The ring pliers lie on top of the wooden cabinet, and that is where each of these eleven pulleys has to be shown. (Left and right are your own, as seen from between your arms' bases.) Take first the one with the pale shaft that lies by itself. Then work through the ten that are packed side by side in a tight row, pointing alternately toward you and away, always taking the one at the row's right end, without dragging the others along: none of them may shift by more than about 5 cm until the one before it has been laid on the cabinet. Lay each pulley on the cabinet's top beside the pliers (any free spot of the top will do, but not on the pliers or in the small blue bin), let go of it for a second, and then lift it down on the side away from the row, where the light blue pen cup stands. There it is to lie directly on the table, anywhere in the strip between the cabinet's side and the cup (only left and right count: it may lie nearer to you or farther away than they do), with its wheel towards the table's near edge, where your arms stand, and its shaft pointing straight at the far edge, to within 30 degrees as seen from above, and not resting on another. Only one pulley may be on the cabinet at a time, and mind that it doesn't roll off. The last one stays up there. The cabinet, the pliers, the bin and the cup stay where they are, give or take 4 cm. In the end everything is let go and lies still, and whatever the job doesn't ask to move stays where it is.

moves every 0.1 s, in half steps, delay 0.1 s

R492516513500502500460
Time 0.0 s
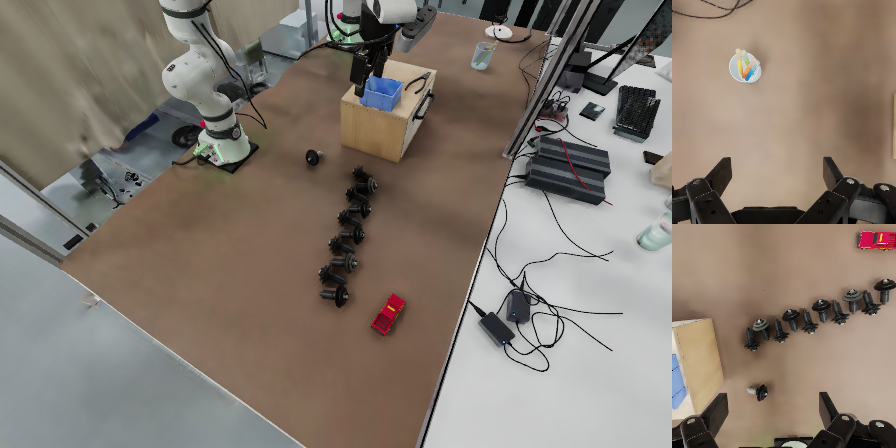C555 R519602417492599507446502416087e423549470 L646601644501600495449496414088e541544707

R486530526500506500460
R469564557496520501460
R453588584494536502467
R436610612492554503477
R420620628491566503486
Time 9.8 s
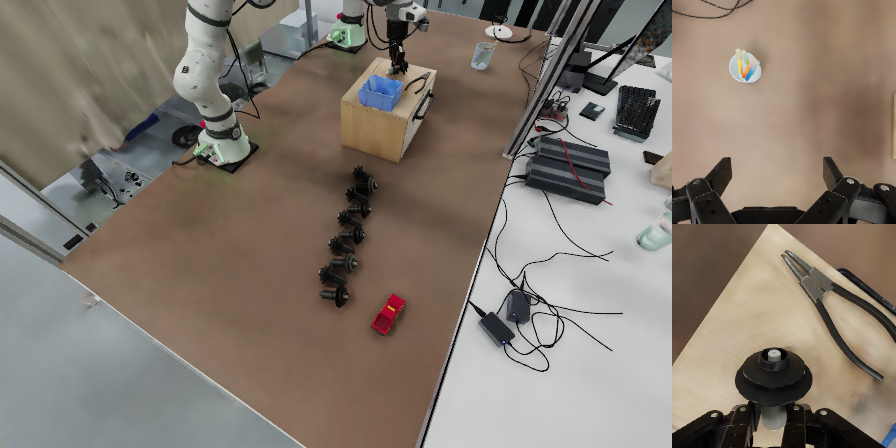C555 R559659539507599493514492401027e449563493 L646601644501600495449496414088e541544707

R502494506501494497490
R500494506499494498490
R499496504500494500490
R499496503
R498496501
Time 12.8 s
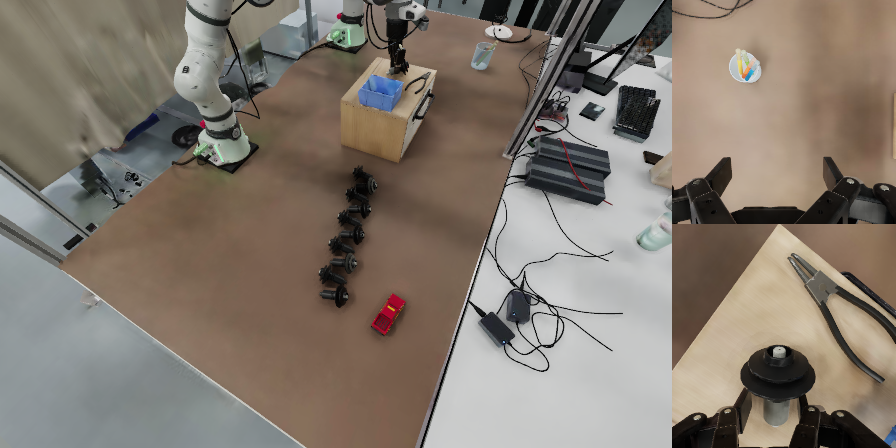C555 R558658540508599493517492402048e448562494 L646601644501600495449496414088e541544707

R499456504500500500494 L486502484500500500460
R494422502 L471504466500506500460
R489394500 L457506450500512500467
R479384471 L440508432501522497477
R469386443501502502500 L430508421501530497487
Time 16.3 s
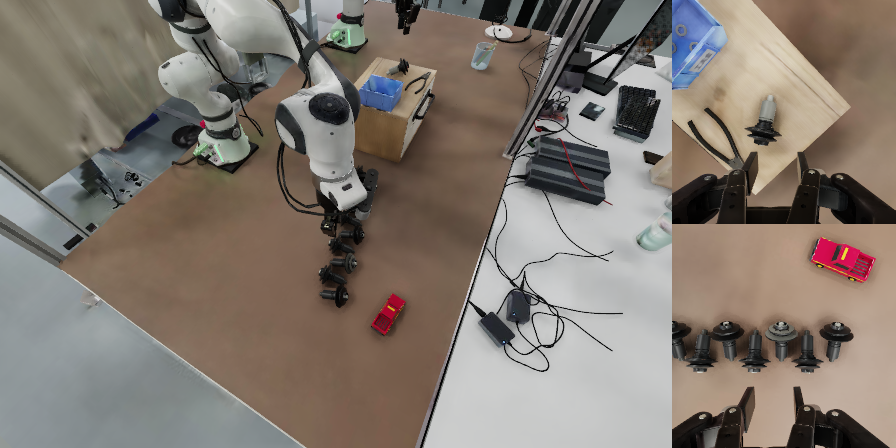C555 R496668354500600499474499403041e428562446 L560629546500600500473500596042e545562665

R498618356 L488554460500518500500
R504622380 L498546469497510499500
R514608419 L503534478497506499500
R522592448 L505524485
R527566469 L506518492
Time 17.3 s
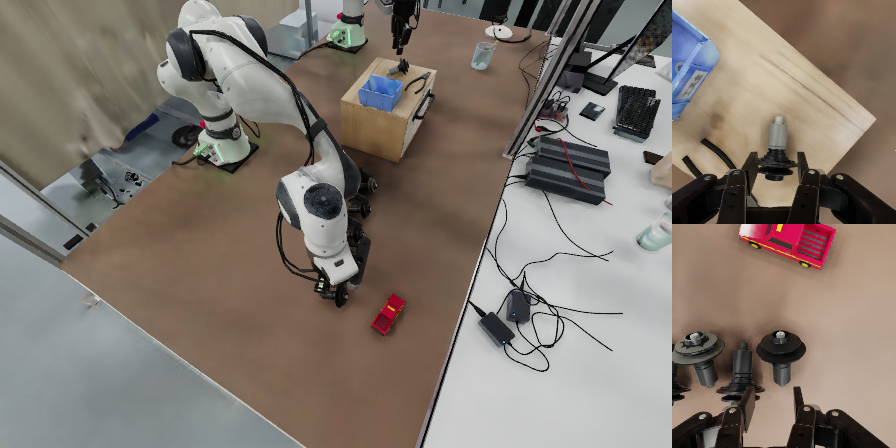C555 R493692334499600501473500404041e435583429 L558640541498600501479499598042e546567660

R518514491 L506502498
R518514491 L506502498
R517514494 L504502499
R513510495
R507506495
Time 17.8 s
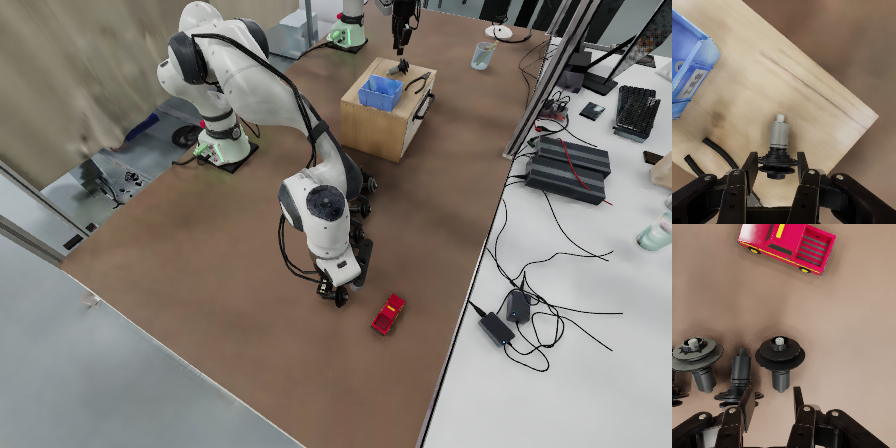C555 R495694333499600500474500404041e436584428 L558640540500600500480500598042e546567660

R503500497
hold
R498496501
R497498503
R498498505
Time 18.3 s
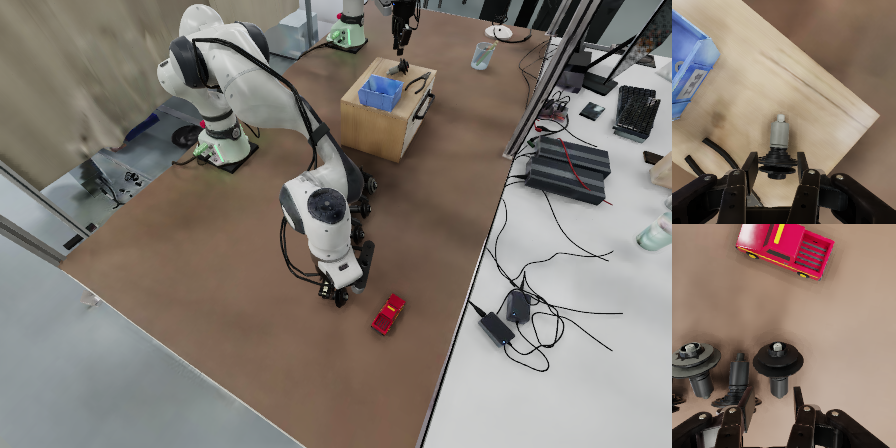C555 R495694332500600500473500404041e436586427 L558640540500600500481500598042e546567660

R498498505
R498498505
R497498503
R495498504
R495498504
R495498504
R495498504
R495498504
R495498504
R495498504
R497498503
R496514499498502501500 L498516494499508498500
R494530494497504499500 L496532489497516499500
R494550494 L496556489497514499500
R499568490495504498500 L497572491498510501500
R502572489 L500576494
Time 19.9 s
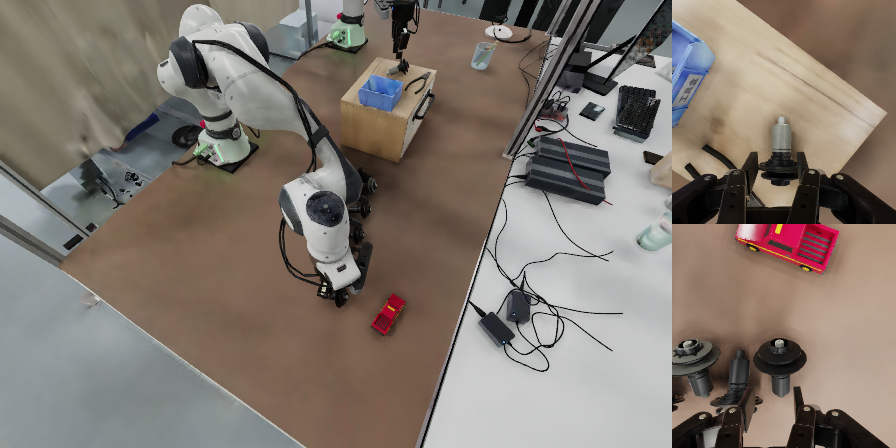C555 R494698333500600501473501404041e436586427 L558646539500600499487501599042e546568659

R507572489 L501572496
R511560488 L503556497
R512548487 L503544497
R512536485 L502532495
R514530485 L502526495
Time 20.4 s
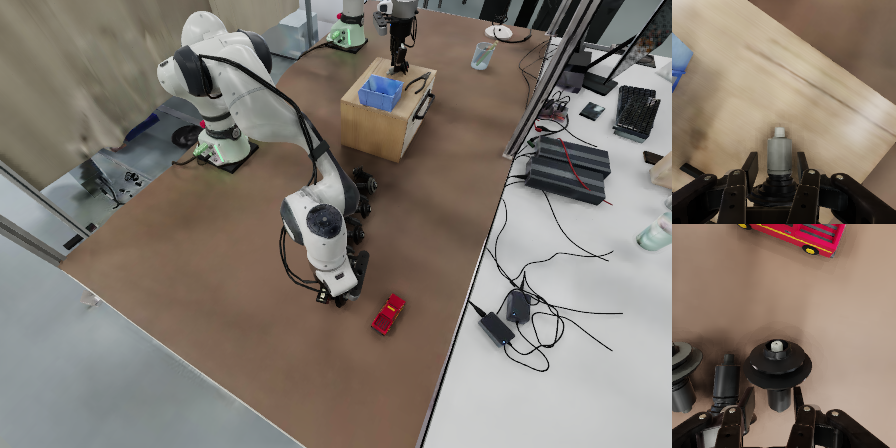C555 R493707333499600501473500404041e437590425 L558656539500600499488501599042e548569659

R514526485 L502520495
R514524485 L502518495
R513522489497502499500 L504514499
R510520492 L503512501504498499500
R512516492 L503510501
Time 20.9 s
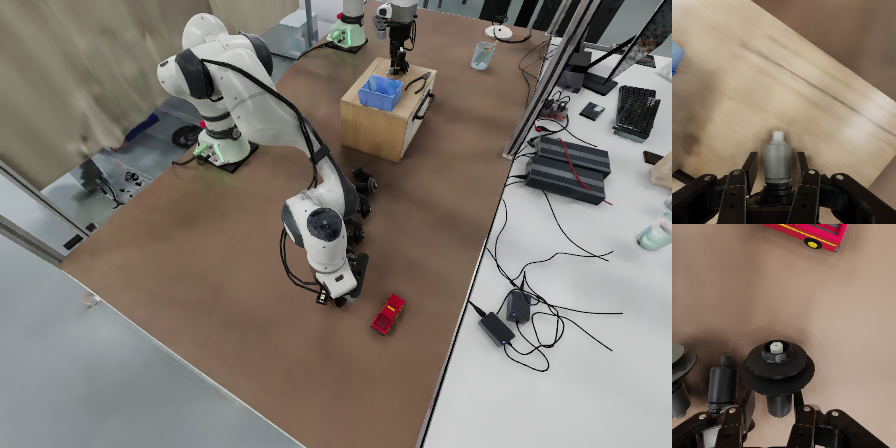C555 R493710334499600501473501404041e437591425 L557659540500600499488501599042e548569658

R511514490 L502506499
R513512489497502499460 L502506499502498499460
R513512489497502499460 L502506499502498499460
R513512489497502499461 L502504499502498499460
R511512490499502498471 L502504499502498499471
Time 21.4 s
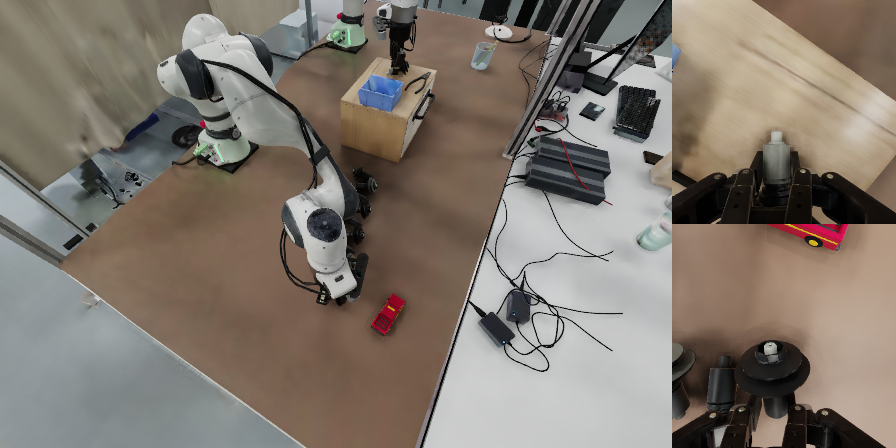C555 R493710334499600501473501404026e437591425 L557659540500600499489501599027e548569658

R511512490499502498474 L502504499502498499474
R511512490499502498474 L502504499502498499474
R511512490499502498474 L502504499502498499474
R511512490 L502504499
R511512490 L502504499
R511512490 L502504499
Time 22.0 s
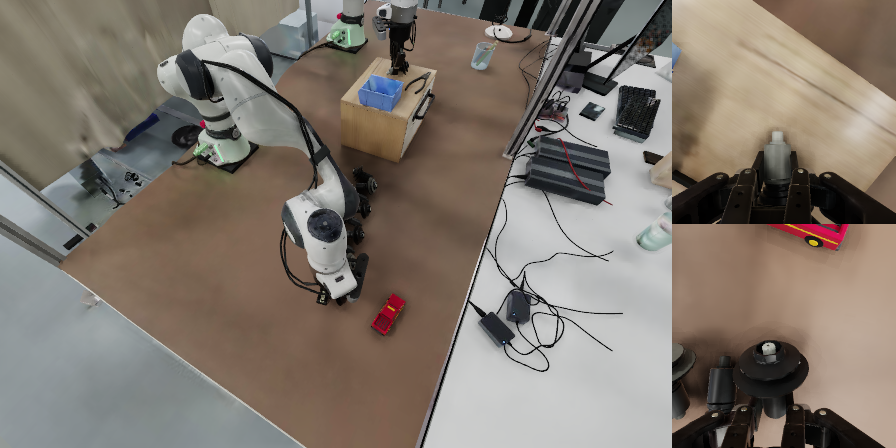C555 R493710334499600501473501404026e437591425 L558659540500600499488501599027e548570658

R511512490 L502504499
R511488490 L502490499
R511466490 L502476499
R513416493 L510452503500496500490
R509370501 L515430507500492500490
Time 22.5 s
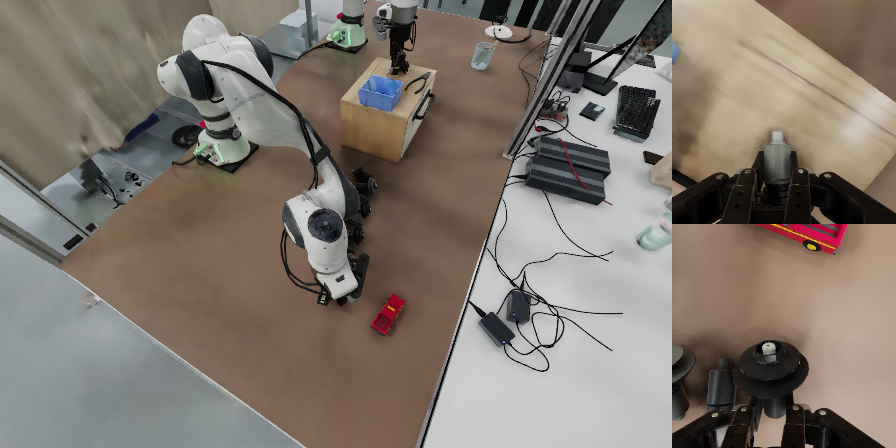C555 R494708332500600500473500404026e437589426 L558659540500600501487499599027e548570658

R512334534500494500490 L534414518498482501490
R514314565500488500490 L549406530498472501490
R520324610501480502490 L573416551496458501490
R516342647501474504490 L589426566497448503490
R513368674502468506490 L595450577495438504490
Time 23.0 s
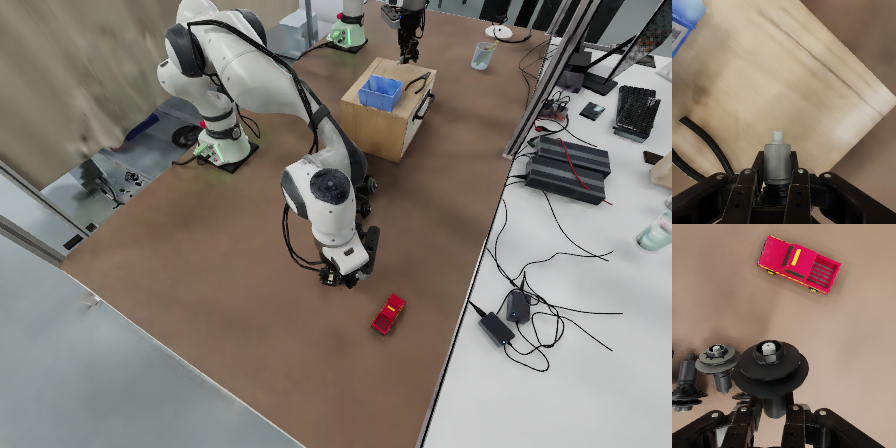C555 R501680340502600500479500402026e434576434 L570648544502600502468499595027e549567661

R509386688500464506490 L596470585496432506490
R505402693500462506490 L588488586496428506490
R501410695498460505490 L581500580495426504490
R501418695498458505490 L574508571492426503490
R500422693497456503490 L569514565492426501490
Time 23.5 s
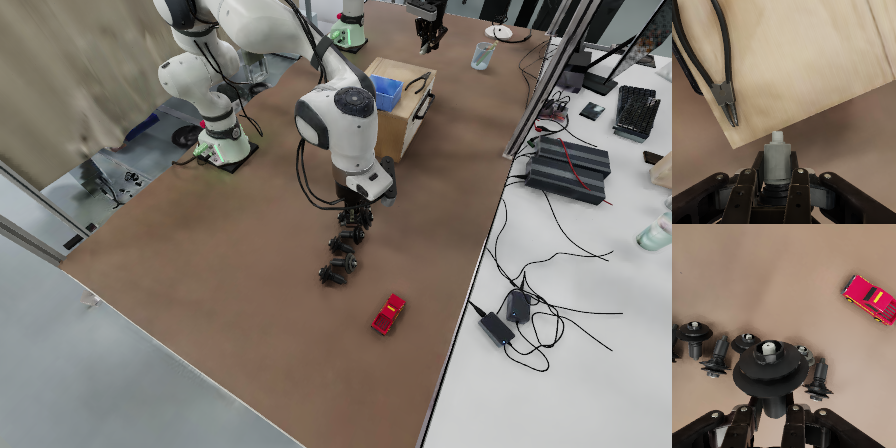C555 R511662372501600501502501400026e429559451 L592648558501600504429498571027e553563668

R501426690497454503490 L566518561490424501490
R501430688497454503490 L564518560490424501490
R502434686495452504490 L562520556490424501490
R503438681495452504490 L562522555490424501490
R506440678494450502490 L559524553490424501490
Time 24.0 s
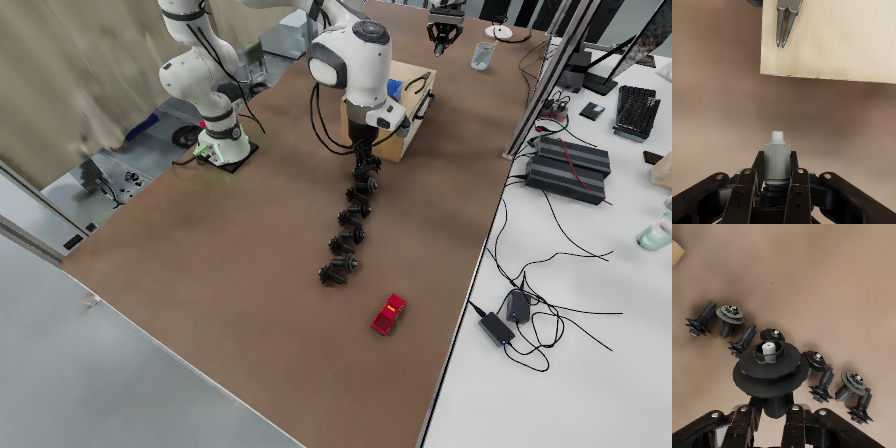C555 R519651408501600502531502405026e421549467 L608656569501600505404500529027e556562671

R507444676494450502490 L560526551490424501490
R511446674494452502490 L560528549488424502490
R513450674496452501490 L561530546488426502490
R514454673496452501490 L565536545488426502490
R518456670496452501490 L566540542490424501490
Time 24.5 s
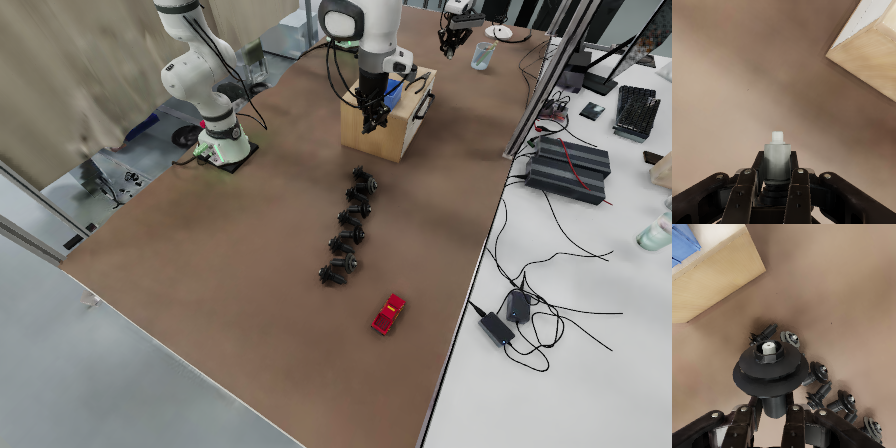C555 R526642443500600501558501419026e416545478 L623664580501600505402502482027e559562673

R520460671498454501490 L570546541490424501490
R522462670497454499490 L573552538487424500490
R528464668497456499490 L577558539487424500490
R532464669498458501490 L580564540487424500490
R536468668498460501490 L582570541487428500490
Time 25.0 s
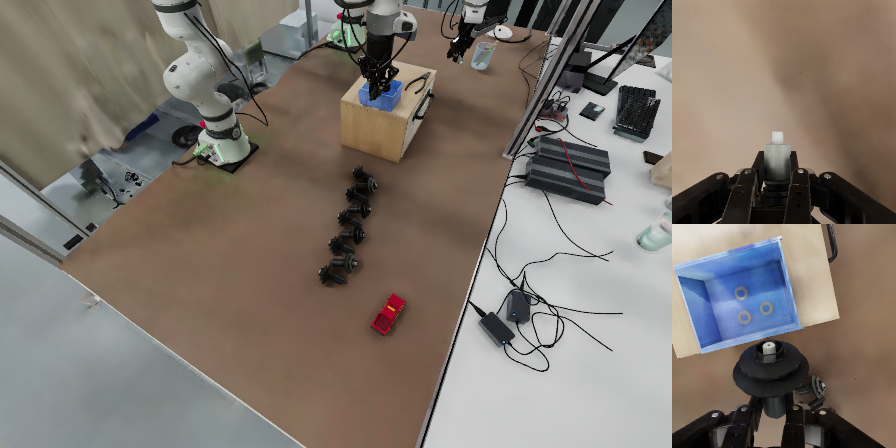C555 R533638479500600501579500439026e416545485 L638677591501600505421504439027e565567672

R543476665498462501490 L584576538487430500490
R549490663498464501490 L575582531489440500490
R555500663499468503490 L569584520489448500490
R557518662497472503490 L550578504489464500490
R562532663497476503490 L535572492487478500490
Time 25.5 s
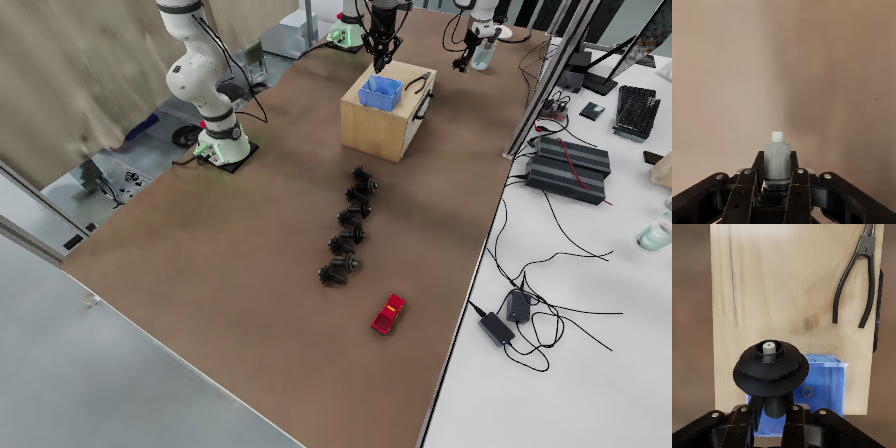C555 R539636513501600501592500461026e424548488 L651695601500600506447505415027e572574670

R556554639496484501490 L521558482487488500490
R549570616498492501490 L516546479487492498490
R539576569 L514530478487494498490
R534576535 L512520479487494498490
R527560510 L510510480489494500490
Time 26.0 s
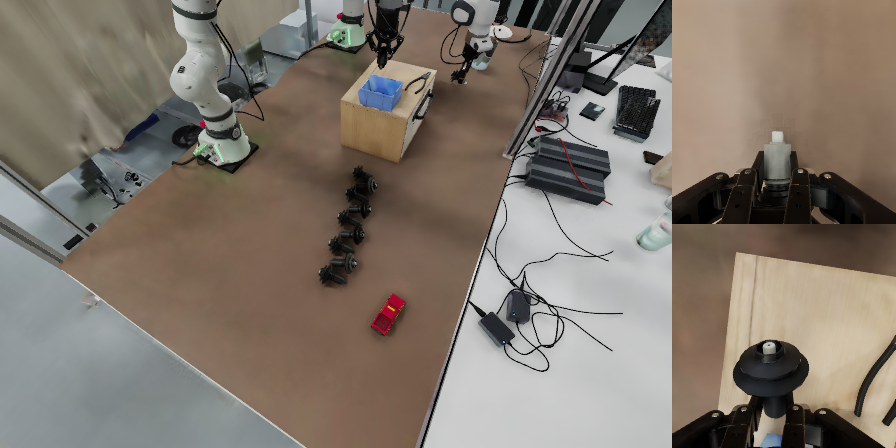C555 R545650535498600501595502470026e437554490 L653708601500600505450504413027e575581667

R523546498 L510506481489496500490
R516530497497504497490 L510502481489496500490
R513520495496504495490 L510500481487496500490
R511514494496504495490 L510496481487496500490
R509510495494504496490 L510496481487496500490
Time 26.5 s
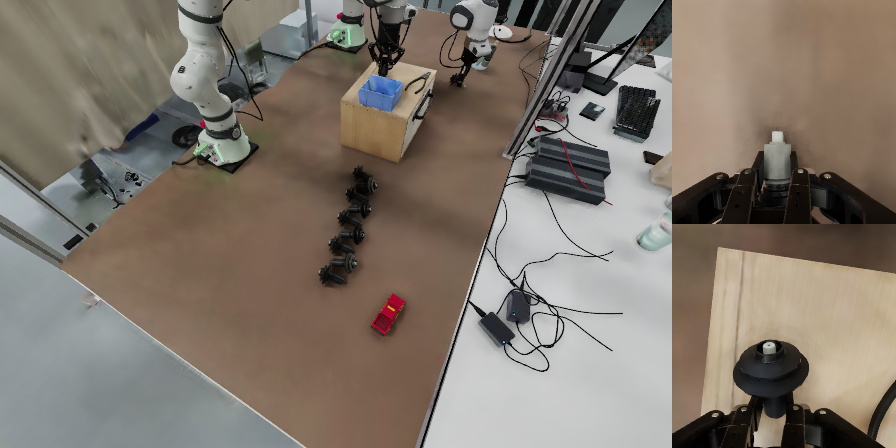C555 R547657536498600502595503470026e442557489 L653711601499600506450505413027e576583666

R508506493494504496490 L510496481487496500490
R508506493494504496490 L510496481487496500490
R508506493494504496490 L510496481487496500490
R508506493494504496490 L510496481487496500490
R508506493494504496490 L509496482489498500490
R508506493496502495490 L509496482491498499490
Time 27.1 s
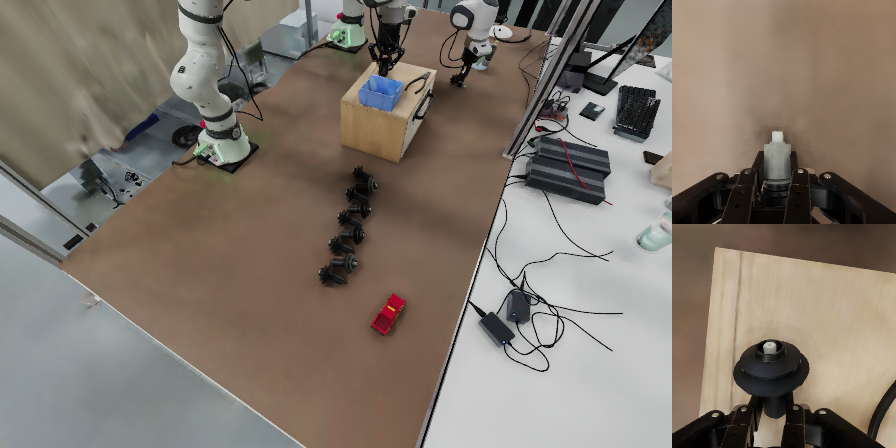C555 R547657536498600501595502469026e442557489 L653711600499600504452503412027e576583666

R506506494 L506496487493500498490
R506506494 L502496493
R506506494 L499496496
R506506494 L496496499
R506506494 L496496501
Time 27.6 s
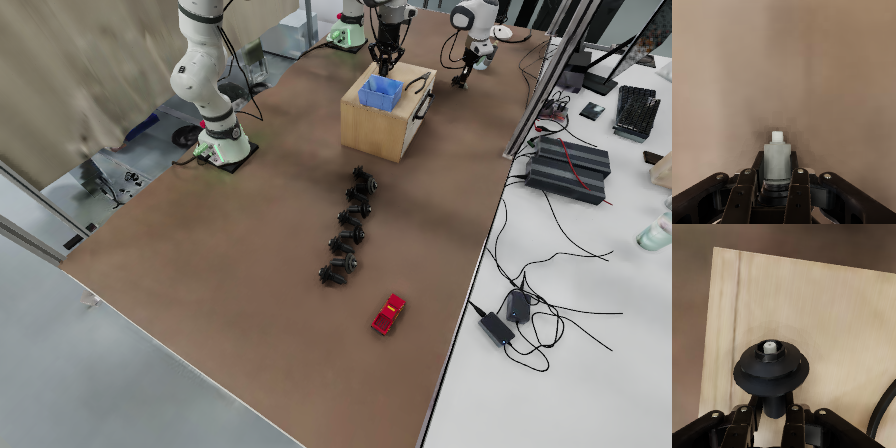C555 R547657536498600501595502469026e442557490 L654711598500600500452500412027e577583666

R506506494 L497496503
R506506494 L498496505
R506506494 L498496505
R506506494 L498496505
R506506494 L498496505
R506506494 L498496505
R506506494 L498496505
R506506494 L498496505
R506506494 L498496505
R506506494 L498496505
R506506494 L498496505
R506506494 L498498505
R506506494 L498498505
R506506494 L497500503
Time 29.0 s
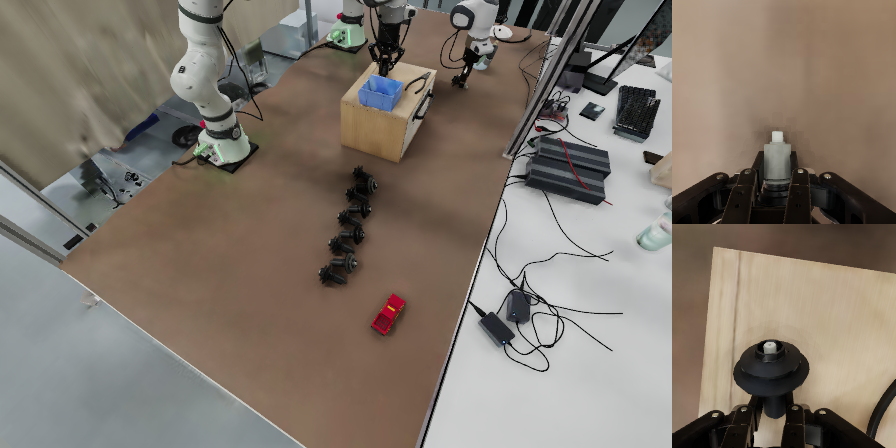C555 R547657536498600501595502469026e442557490 L654711598500600500452500412027e577583667

R506506494
R506506494
R506506494
R506506494
R506506494499502496522 L500498500500500500522
R506506494499502496522 L500498500500500500522
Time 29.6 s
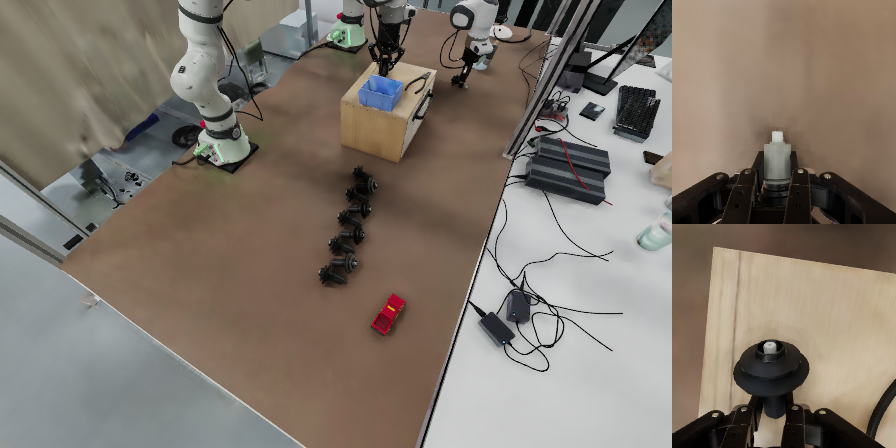C555 R547657536498600501595502469026e442557490 L654711599500600500452500412027e577583667

R506506494499502496522 L500500500500500500522
R500506494497502499515 L500500500500500500514
R495502498498502501506 L498504501500500500505
R494498502 L498506501
R494494502 L500504500
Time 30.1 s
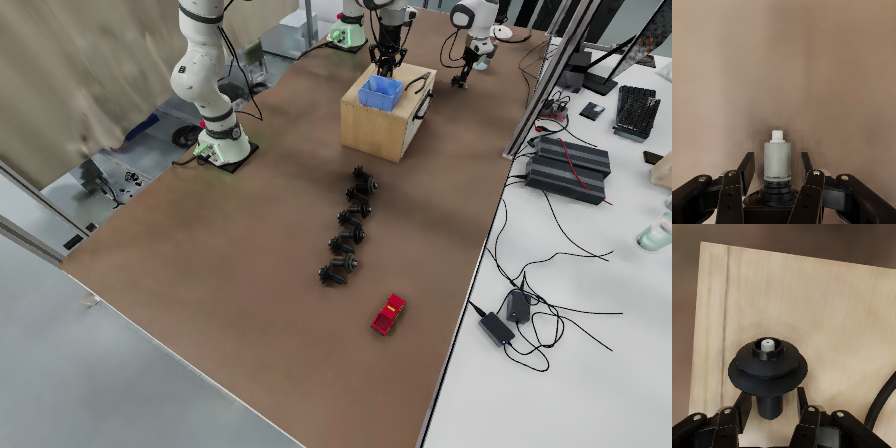C555 R548659535500600500595500468048e442557490 L654710599500600500452500412048e577582667

R496494499 L500504500
R497494497
R497494497
R497494497
R497494497
R497472497500500500494 L503486497500500500494
R495452498500500500494 L503472497500500500494
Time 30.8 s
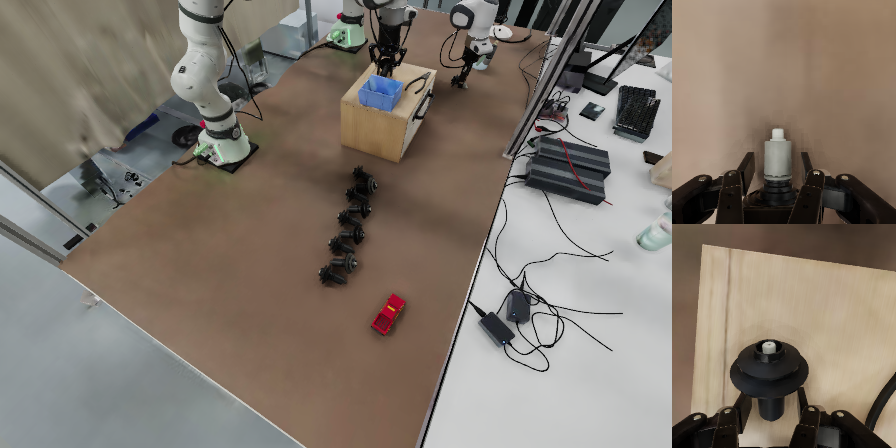C555 R548658535500600500595500468046e441557490 L654710599500600500452500412048e576582667

R493420492 L501442497500500500495
R492396490 L500418500
R485390459503506503500 L485396495501504502500
R477394430506510504500 L473384488501510502500
R466418385506516504500 L447380476503518501500
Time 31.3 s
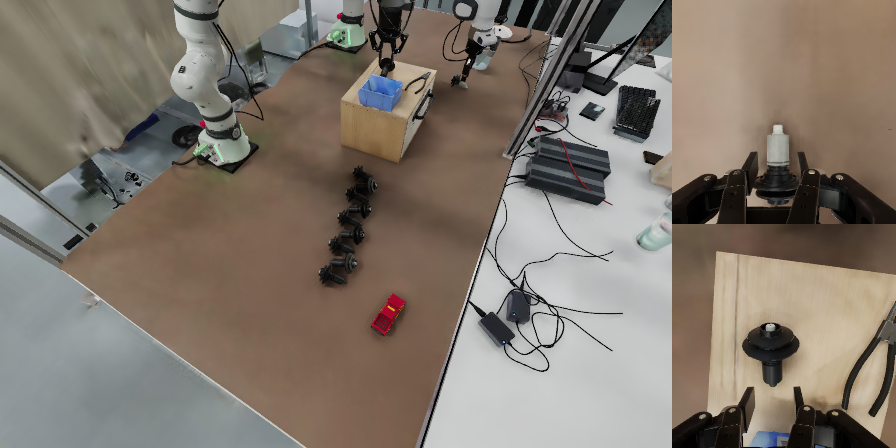C555 R547642530502600497593497464041e435553490 L654697597500600499451500413042e573576669

R456438352508520504500 L425382467503524501500
R445466333508526504500 L408390460503530501500
R436486325506528504500 L401396459502534499500
R432502327506530504500 L401404461504536499500
R433512333505532502500 L401408461504538499500
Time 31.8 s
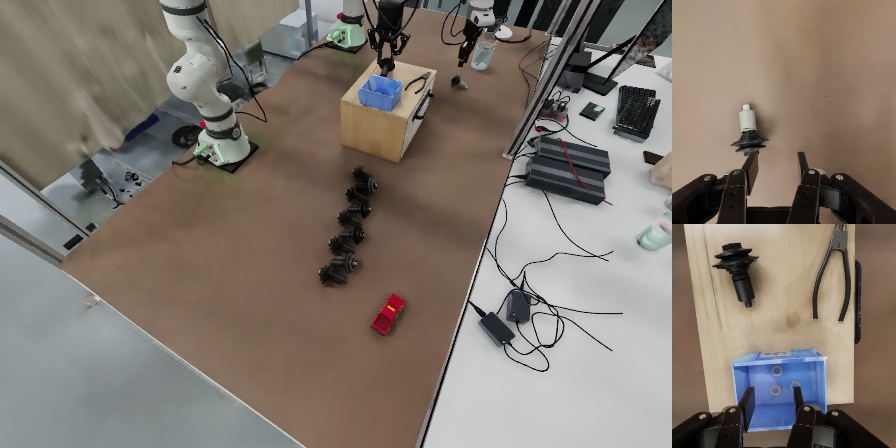C555 R540633497500600497584498446041e423547486 L639676587499600498436499423042e564566672

R435520339506536500500 L401410461504542499500
R439526339506538498500 L401412459504544499500
R444532342508540497500 L400414457504546499500
R448536340507542495500 L402416456504546499500
R453540343507544495500 L403416454503548497500
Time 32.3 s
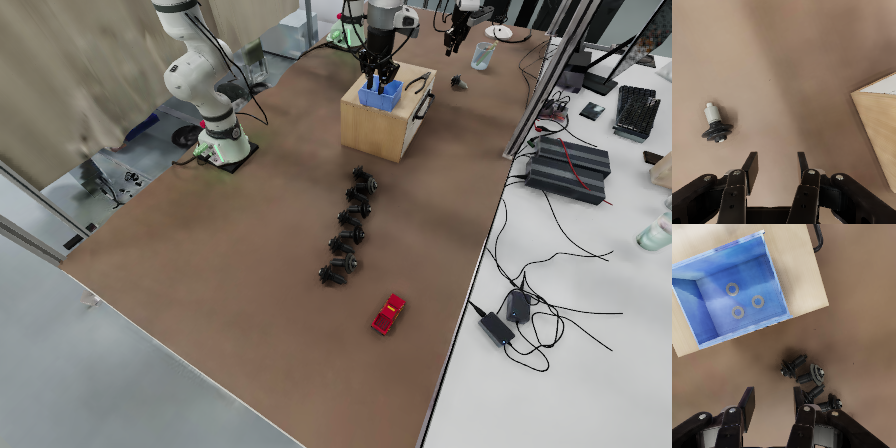C555 R529636462498600498566499425041e415545483 L619660577498600499417498444042e556560675

R456544344505546496500 L406418450503548497500
R459548347505548496500 L407418446503550497500
R461550348505550496500 L408418443503550497500
R467556346505550496500 L409422441503548497500
R470562343505550496500 L410424438503548497500
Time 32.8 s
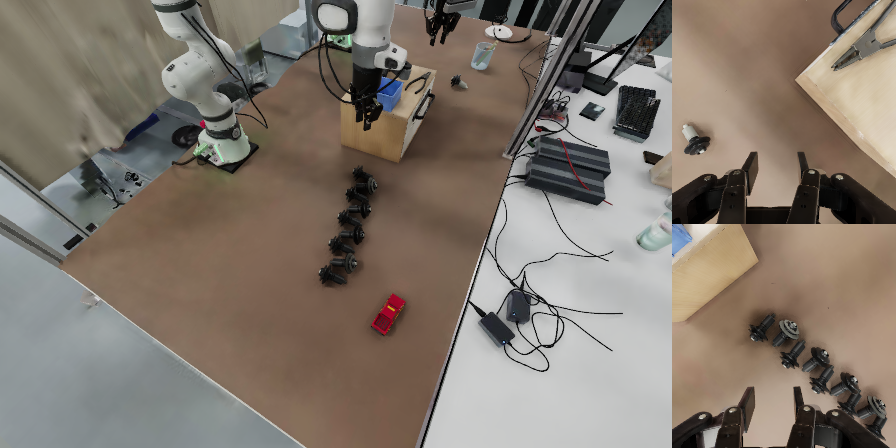C555 R518643429498600498539499408041e414545478 L598645567498600499404498473042e549556675

R474568342503548497500 L410428436503546497500
R477570338503548497500 L408430433503546497500
R481570337503546497500 L405436430503544497500
R486570333503546497500 L405444423501542497500
R489574330503544497500 L404460419501540497500
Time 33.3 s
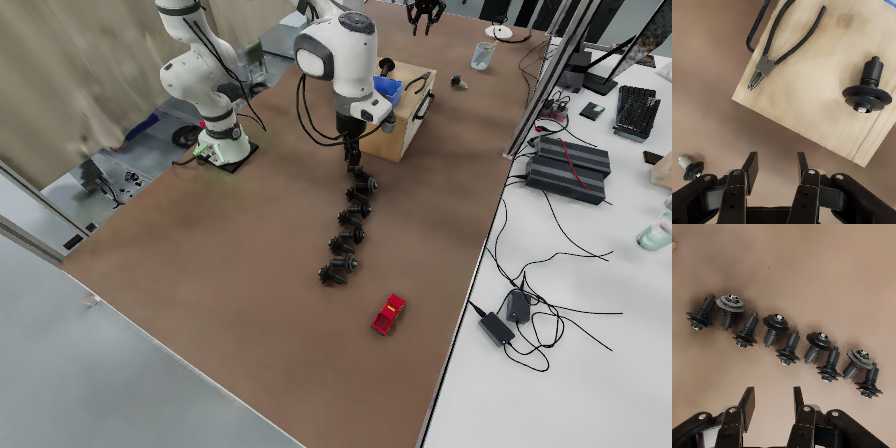C555 R507654398499600498508499400041e418548468 L576631556499600499400499503042e544557672

R491580329504542499500 L402470416501538497500
R493588331504540499500 L404490413502534499500
R495594330505538496500 L403504411502532499500
R496606334505534496500 L416528417502526499500
R498616337505530496500 L427546426502522499500
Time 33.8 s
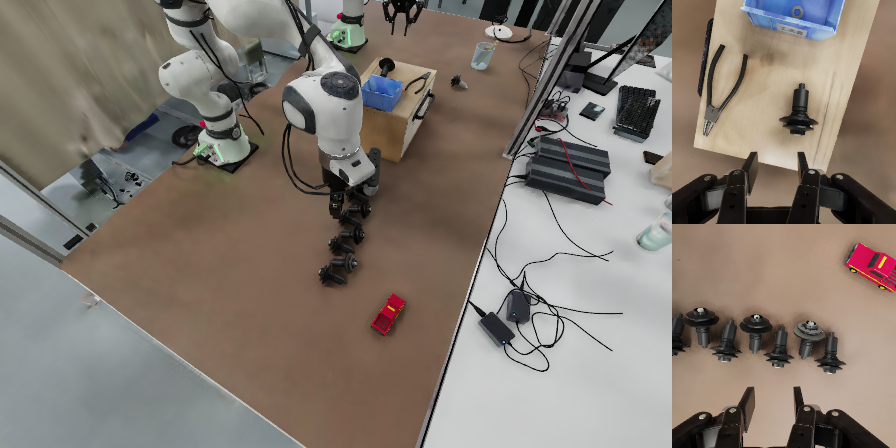C555 R499667367498600498482498402041e426557453 L554629543499600500404499526042e540562664

R504626361503524497500 L452558441502514499500
R509634382502518495500 L473560452501508497500
R521620421502512495500 L494552464
R524604449502506495500 L504542469
R528576471502502495500 L510530473
